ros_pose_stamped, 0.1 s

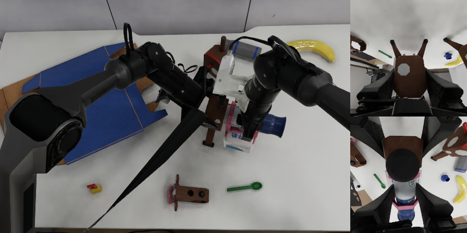R 293 -143 140, 1 8 -100, 96 -29 -1, 49. L 314 -71 116, -21 -65 -73, 96 -29 -2, 62. Camera -11 -21 851, 40 5 -92, 1 -100 -5
right_pose: {position: {x: 0.2930, y: -0.1433, z: 0.1400}, orientation: {x: -0.803, y: -0.595, z: -0.029, w: 0.031}}
right_gripper: {position: 0.0487}
left_pose: {position: {x: 0.3143, y: -0.0714, z: 0.1161}, orientation: {x: 0.744, y: 0.558, z: -0.300, w: 0.210}}
left_gripper: {position: 0.0619}

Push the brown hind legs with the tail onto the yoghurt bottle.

right_pose: {position: {x: 0.2947, y: -0.1297, z: 0.1440}, orientation: {x: -0.799, y: -0.598, z: -0.047, w: 0.040}}
right_gripper: {position: 0.0049}
left_pose: {position: {x: 0.3090, y: -0.0775, z: 0.1220}, orientation: {x: 0.740, y: 0.557, z: -0.305, w: 0.222}}
left_gripper: {position: 0.0209}
